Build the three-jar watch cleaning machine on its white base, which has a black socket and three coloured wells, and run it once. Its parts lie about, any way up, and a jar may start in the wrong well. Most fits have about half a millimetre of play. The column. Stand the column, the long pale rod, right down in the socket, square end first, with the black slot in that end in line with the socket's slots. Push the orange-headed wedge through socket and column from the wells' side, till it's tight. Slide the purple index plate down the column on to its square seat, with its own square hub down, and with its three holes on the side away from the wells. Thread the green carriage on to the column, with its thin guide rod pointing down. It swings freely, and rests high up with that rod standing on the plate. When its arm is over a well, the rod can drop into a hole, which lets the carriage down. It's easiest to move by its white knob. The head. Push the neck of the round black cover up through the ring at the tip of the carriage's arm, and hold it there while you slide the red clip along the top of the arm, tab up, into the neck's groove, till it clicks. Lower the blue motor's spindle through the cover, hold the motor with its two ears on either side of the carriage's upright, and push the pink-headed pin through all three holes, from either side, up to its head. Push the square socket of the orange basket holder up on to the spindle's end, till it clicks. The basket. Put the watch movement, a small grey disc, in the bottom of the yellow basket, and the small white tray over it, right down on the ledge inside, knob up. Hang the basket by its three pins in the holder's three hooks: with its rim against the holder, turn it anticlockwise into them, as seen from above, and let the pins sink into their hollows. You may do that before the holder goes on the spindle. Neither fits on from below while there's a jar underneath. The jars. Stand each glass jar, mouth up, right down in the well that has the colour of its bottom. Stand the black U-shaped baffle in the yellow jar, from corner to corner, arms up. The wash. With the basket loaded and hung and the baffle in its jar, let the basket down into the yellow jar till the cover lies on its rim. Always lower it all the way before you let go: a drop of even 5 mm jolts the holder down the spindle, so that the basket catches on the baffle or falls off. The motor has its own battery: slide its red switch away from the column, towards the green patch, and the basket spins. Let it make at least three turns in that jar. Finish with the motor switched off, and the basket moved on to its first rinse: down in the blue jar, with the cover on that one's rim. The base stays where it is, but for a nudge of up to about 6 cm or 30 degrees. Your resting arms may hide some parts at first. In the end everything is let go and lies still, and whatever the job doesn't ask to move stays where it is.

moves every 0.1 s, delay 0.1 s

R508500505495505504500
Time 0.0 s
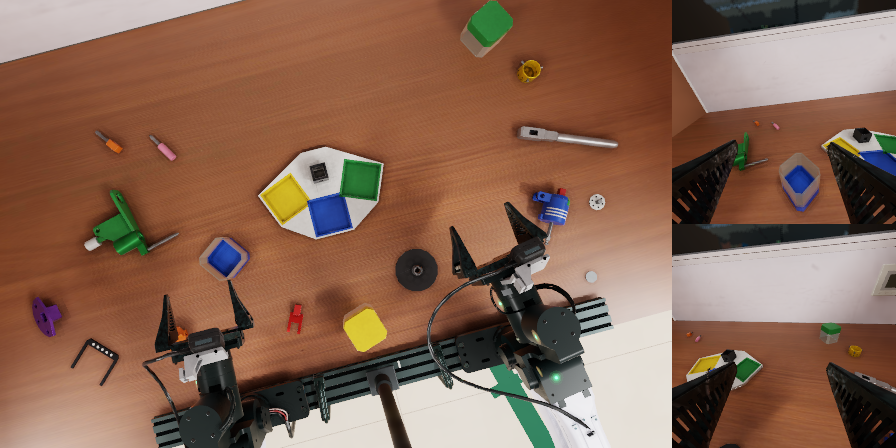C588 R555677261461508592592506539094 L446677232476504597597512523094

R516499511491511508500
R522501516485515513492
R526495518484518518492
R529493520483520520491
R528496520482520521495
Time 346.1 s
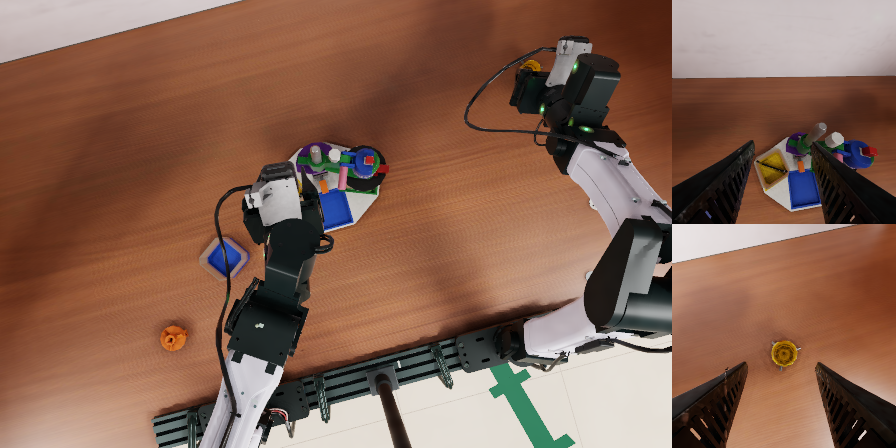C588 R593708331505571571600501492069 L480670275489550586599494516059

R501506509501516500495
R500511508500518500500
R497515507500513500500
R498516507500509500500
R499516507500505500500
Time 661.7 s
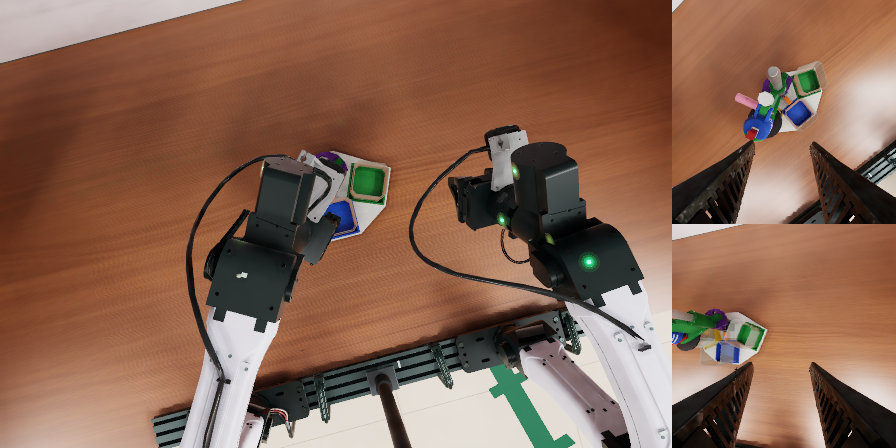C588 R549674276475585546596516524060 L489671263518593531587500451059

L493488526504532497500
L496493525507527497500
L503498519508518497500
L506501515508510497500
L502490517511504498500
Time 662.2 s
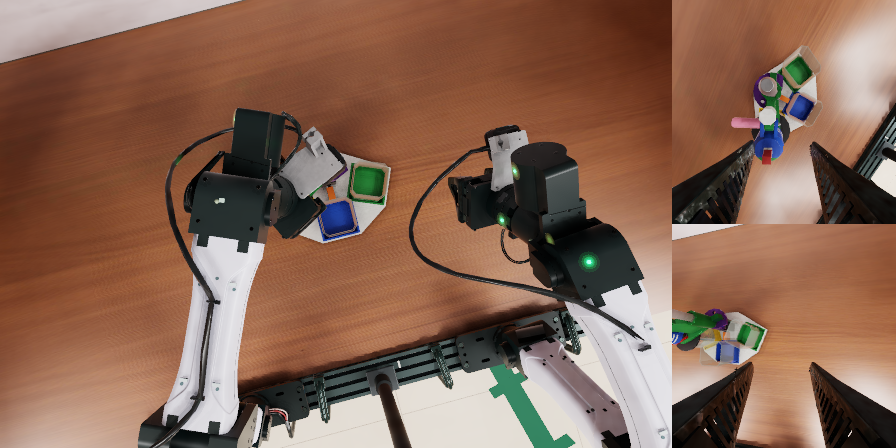C588 R549674276475585546596516524060 L487676269528595515566493425059

L499483517512502499500
L497482514511500499500
L498482513510500499500
L498483511509500499500
L498483510508500499500
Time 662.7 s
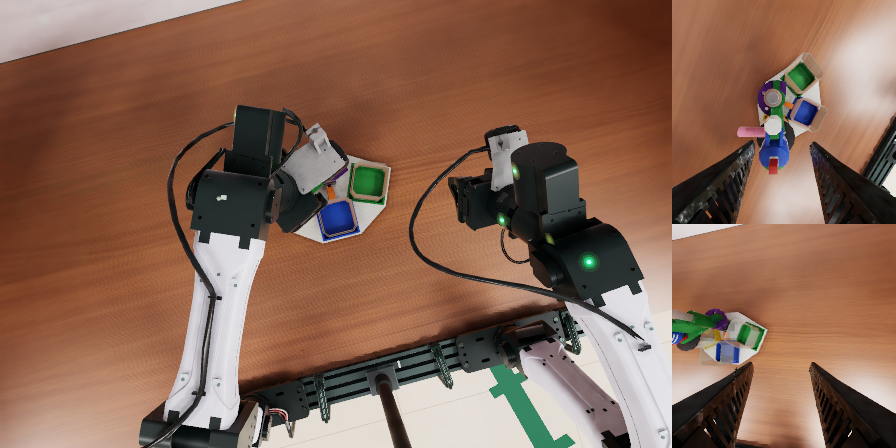C588 R549674276475585546596516524060 L488676272529594518564495423059

L497483510508499499500
L498483510508499499500
L497483510508499499500
L497483510508499499500
L498483510508499499500
L498483510508499499500
L498483510508499499500
L497483510508499499500
L497483510508499499500
L497477513511499499500
L496471516513498498500
L496472514512498498500
L496475511511498499500
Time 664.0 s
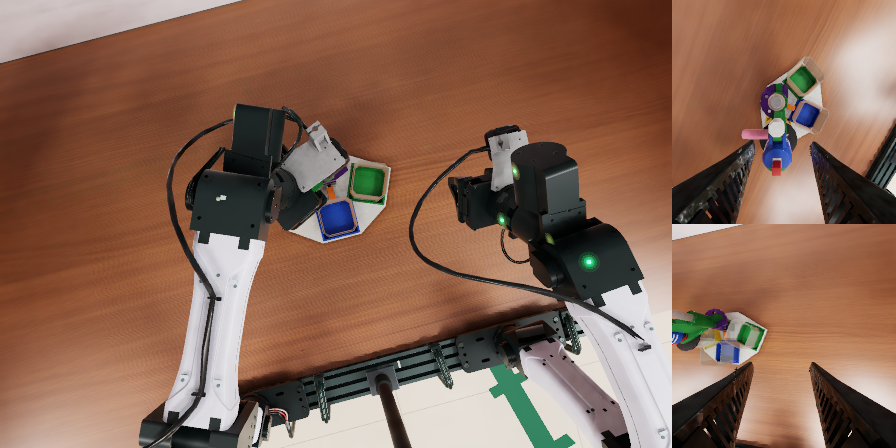C588 R549674276475585546596516524060 L488675273529593521564497423059

L496483506507499499500
L496489502504499500500
L496489501504499500500
L496489502504499500500
L496489502504499500500
L496489502504499500500
L497489502504499500500
L496489502504499500500
L497489502504499500500
L497489502504499500500
L497489502504499500500
L497489502504499500500
L496489502504499500500
L497489502504499500500
L497490502504499499500
L496486503505499499500
L495483503506499499500
L496483503506499499500
L496483503506499499500
L498487502505499499500
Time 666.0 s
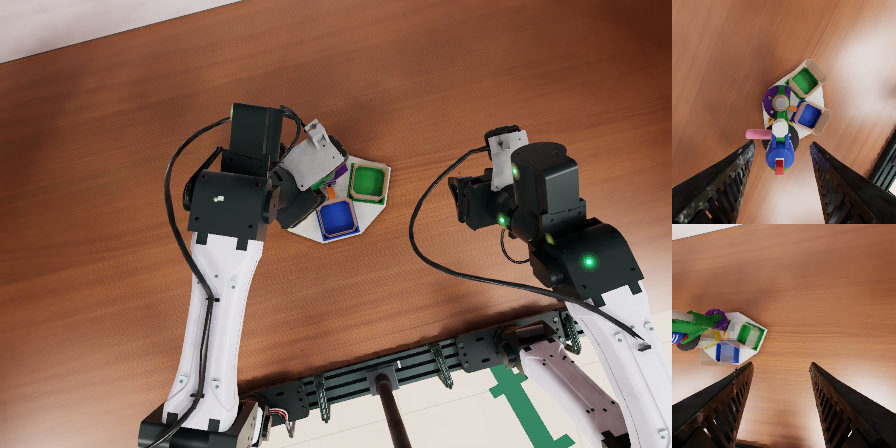C588 R549674276475585546596516524060 L487674274529593522564498423059

L499490502504500499500
L499491502503500499500
L499491502504500499500
L499490502504500499500
L499491502503500499500
L499490502504500499500
L499490502504500499500
L499491502503500499500
L499490502504499499500
L499490502504499499500
L499491502503500499500
L499491502503500499500
L499490502504500499500
L499490502504499499500
L498487502505499499500
L498484503506499499500
L498484503506499499500
L498485503506499499500
L498488502504499499500
L499492501503500499500
L499492501503500499500
L499492502503500499500
L499492502503499499500
L499492501503499499500
L499492501503500499500
L499492501503500500500
L499492502503500499500
L499492502503499499500
L499492502503499499500
L499492501503500499500
L499492501503500500500
L499492501503500499500
L499492502503499499500
L505503504503500499485
L510514507503500499485
L511520505502500500493
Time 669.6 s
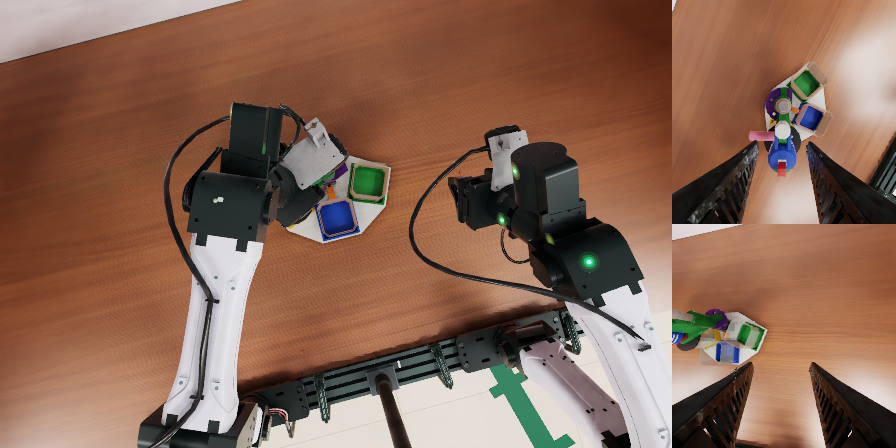C588 R549674276475585546596516524060 L488675275529592525564500423048

L510520502
L508517501
L505516501
L503513500
L503508499
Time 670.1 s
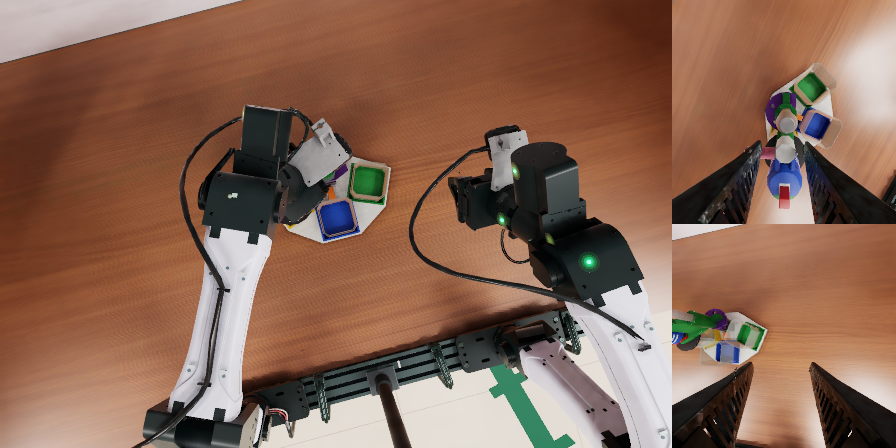C588 R549674276475585546596516524060 L489681277529592526564501423045

L503506499
L503505500
L503505500
L503505500
L503505500
L503505500
L503504499
L502503499
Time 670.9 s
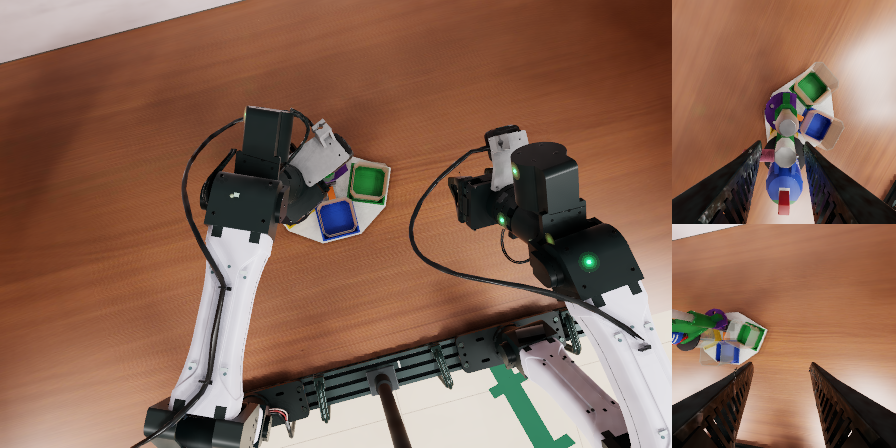C588 R549674276475585546596516524060 L490682277529592526564501423045

L501502500
L501502500
hold
L501502500
hold
L501502500
hold
L501502500
hold
L501501500499500500471
L500501500499500500471
L500501500499500500487
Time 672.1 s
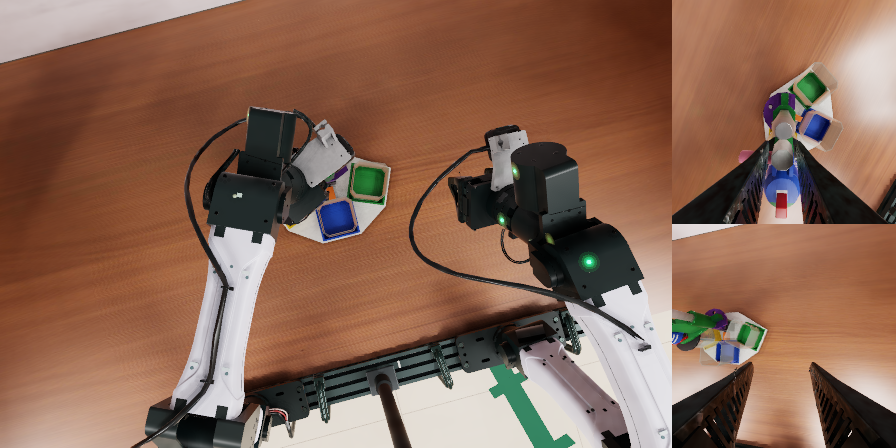C588 R549674276475585546596516524060 L490683277529592526565501424024

hold
hold
hold
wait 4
L504477509506501497500
L507455517511501494500
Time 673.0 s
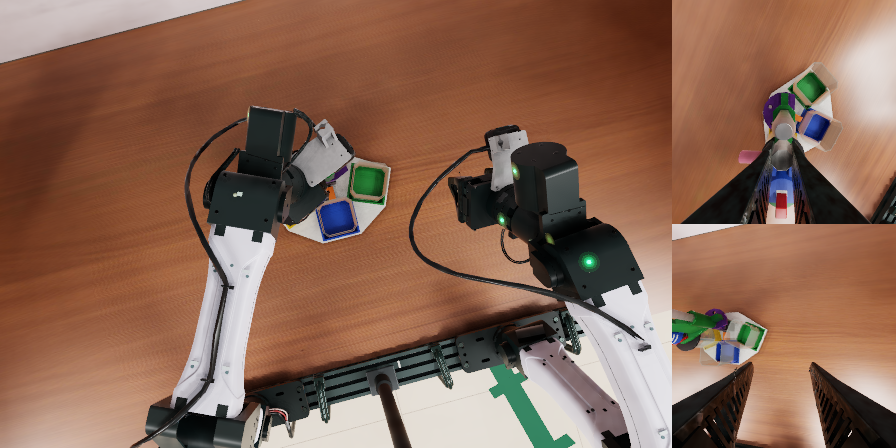C588 R549674276475585546596516524060 L490683277529592525564500424018

L507446516512501494500
L507438513513501493500
L506430513515500492500
L506427512516500492500
L506432510515500492500
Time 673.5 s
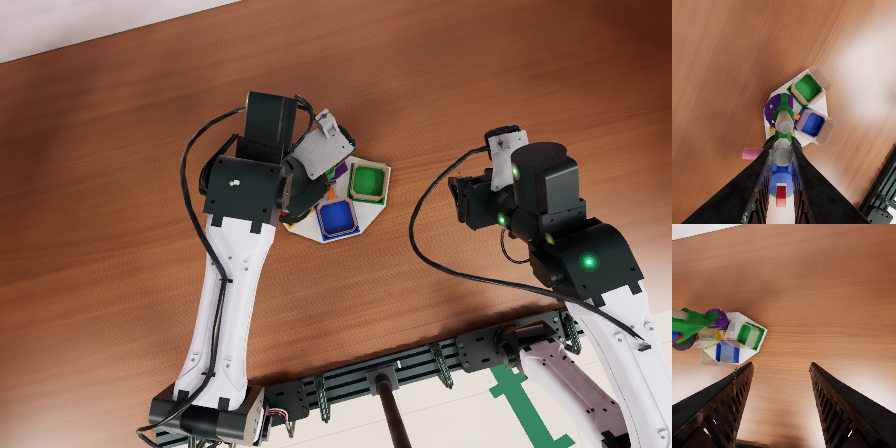C588 R549674276475585546596516524060 L491675278529593523564499423018

L506439508513500493500
L504449507511500494500
L504455507510500494500
L503464507510500494500
L504470507510500494500
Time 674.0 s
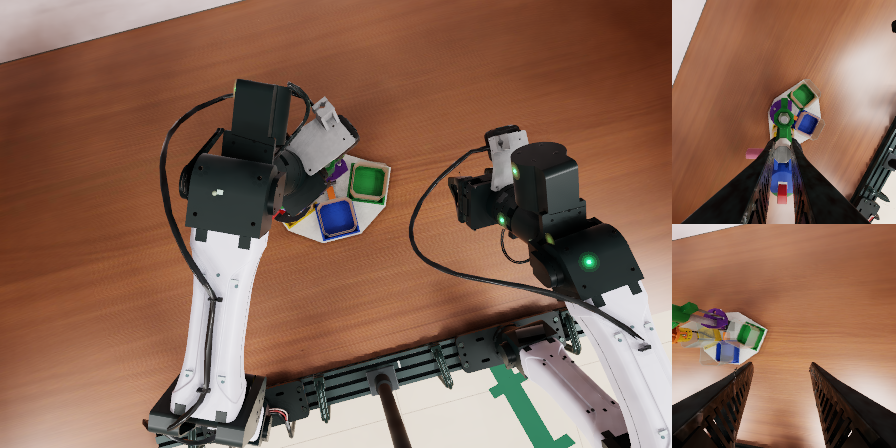C588 R549674276475585546596516524060 L491663278531592526564500423018

L504472506510500495500
L504472506510500495500
L505470503511495495500
L506469500511489496500
L505470499511483496500
L505470499511480496500
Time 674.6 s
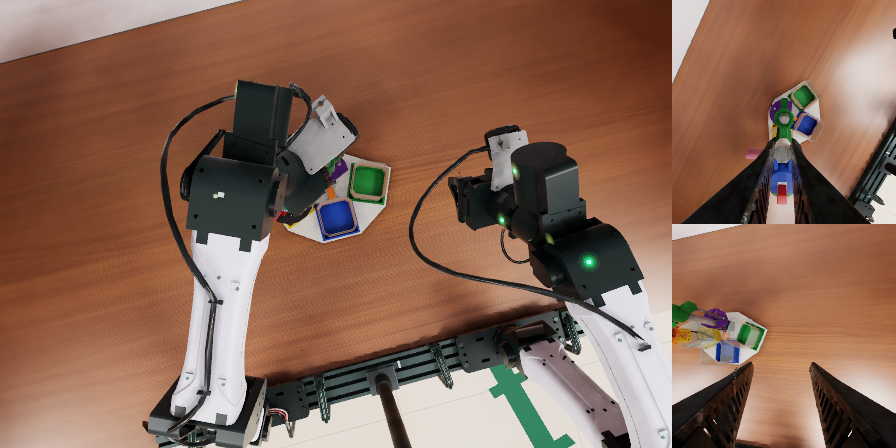C588 R549674276475585546596516524060 L491663278529592528569500428018

L504469499511481495500
L503469500510483495500
L503470500510486495500
L503470500510488495500
L503470499510492495500
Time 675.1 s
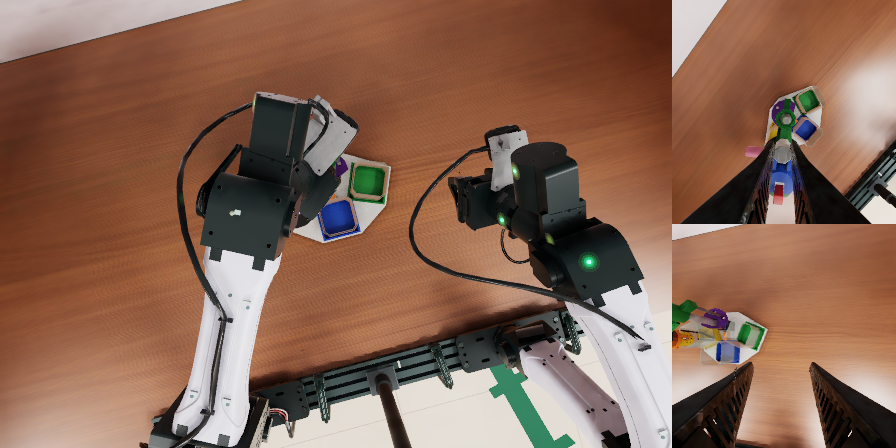C588 R549674276475585546596516524060 L492663278522592534581502442019

L503470500510494495500
L503473500510496495500
L503477500511498495500
L504481500510498495500
L504485500509499496500
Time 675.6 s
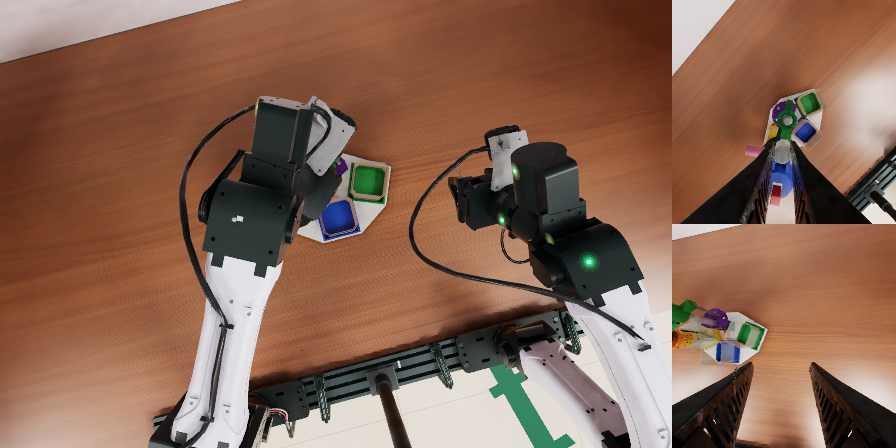C588 R549674276475585546596516524060 L492663278521591536584502446019

L503492499507499497500
L503498498505499498500
L502501497502500499500
L501504496500500499500
L501507495498500500500
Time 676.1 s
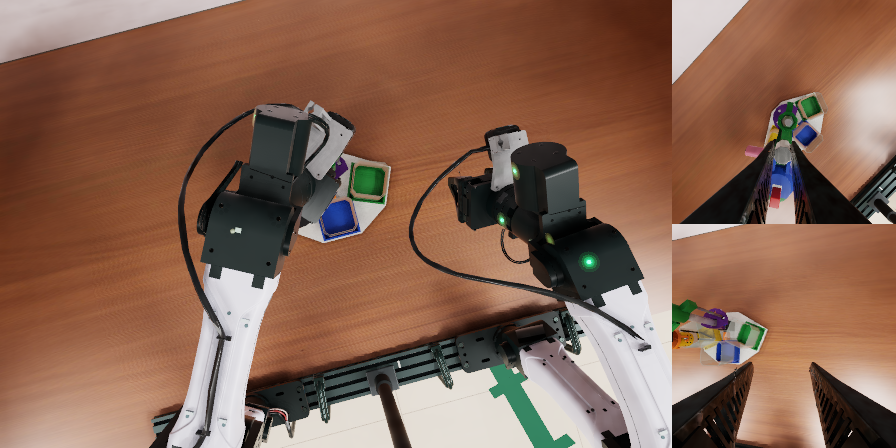C588 R549674276475585546596516524060 L492663278522589540585503447019

L501510494497500501500
L501510494497500500500
L501510494497500500500
L499514494495500501500
L497518493493500502500
L497518493493500502500
L498517494494500501500
L498517495494500501500
L498517495494500501500
L498517495494500501500
L498517495494500501500
L498517495494500501500
L498517495494500501500
L498517495494500501500
L498517495494500501500
L498517495494500501500
L498517495494500501500
L498517495494500501500
L501491501500500499500
L504465508505499498500
L504463508506499497500
L504461507509499497500
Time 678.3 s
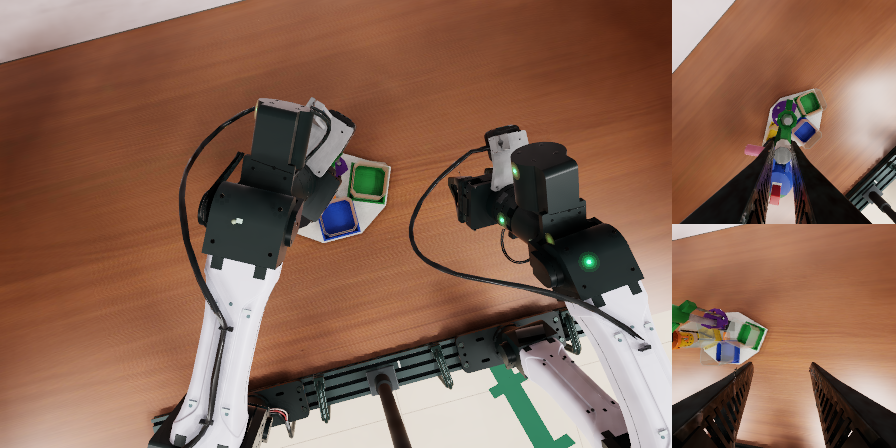C588 R549674276475585546596516524060 L492663278521591535585501447019

L504459505511500496500
L504458505511500496500
L505464501511493496500
L506469498510485495500
L506471497510478495500
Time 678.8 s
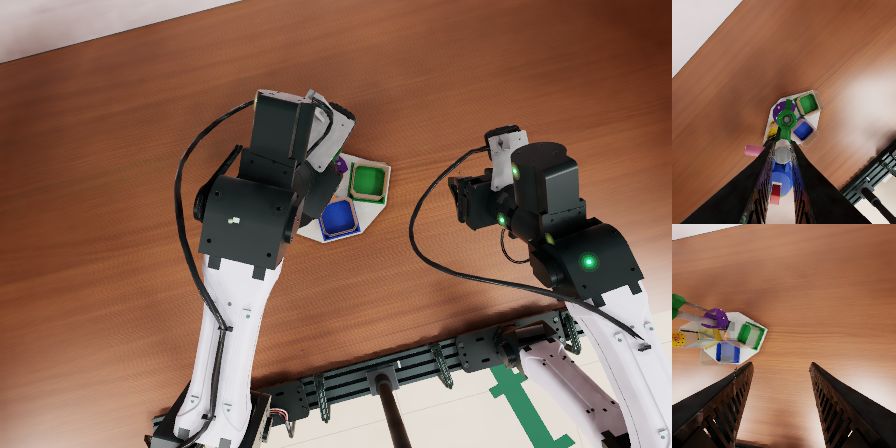C588 R549674276475585546596516524060 L492658278519591536587501451019

L506469497510474494500
L506469499510472494500
L507470503510470493500
L507470503510469493500
L507471503510469493500
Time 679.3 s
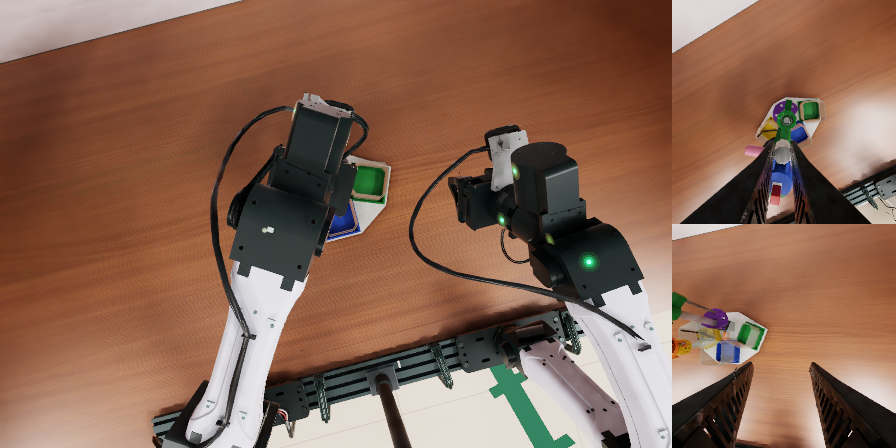C588 R549674276475585546596516524060 L494659277506592540598502481019

L506472504510469493500
L505474505510469494500
L505475505510473494500
L504476505511476495500
L502476505511482495500
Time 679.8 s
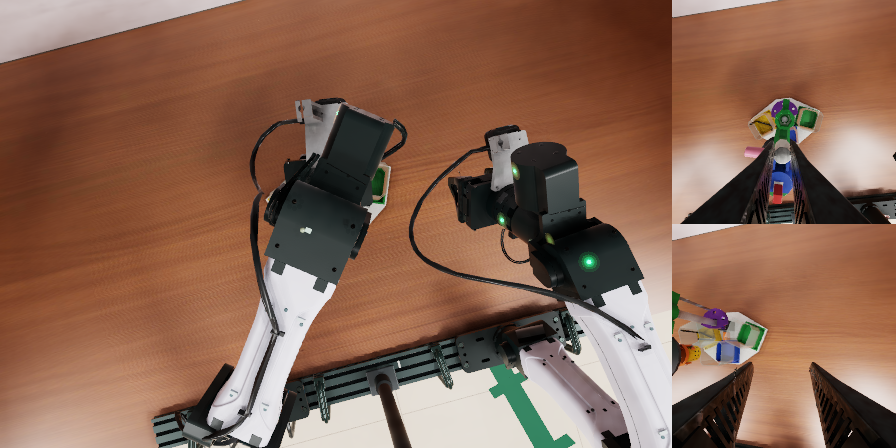C588 R549674276475585546596516524060 L497658276492592539599501516018

L501476505510486496500
L499477502510491497500
L497479500510494497500
L497482500510496498500
L497485500509498498500
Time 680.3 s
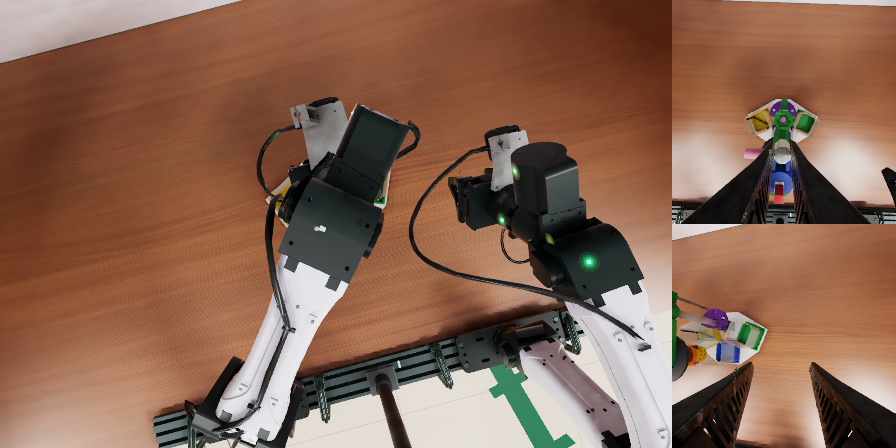C588 R549674276475585546596516524060 L498659276489591539596499529018

L497485500509499499500
L497485500509499499500
L497483499510499499500
L497482500510500498500
L497483500510500498500
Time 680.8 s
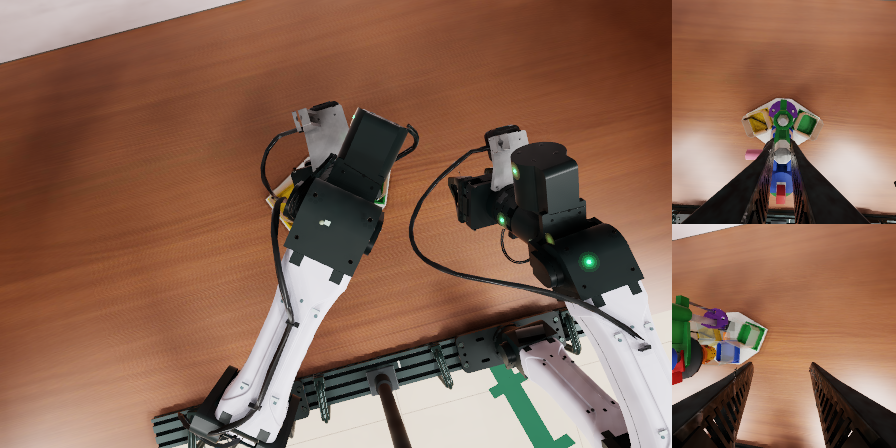C588 R549674276475585546596516524060 L498663276488591539595500530018

L497486500510500498500
L497491501509500498500
L497491501509500498500
L498490501510500498500
L498489501510500498500
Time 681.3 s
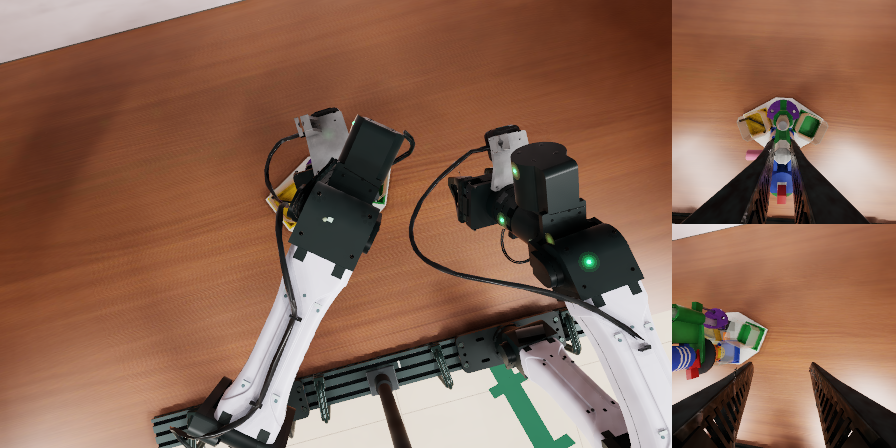C588 R549674276475585546596516524060 L498671276487591539595500530018

L498487502510500498500
L498486502510500498500
L498487501509500498500
L498488499508500498500
L498488497506500498500
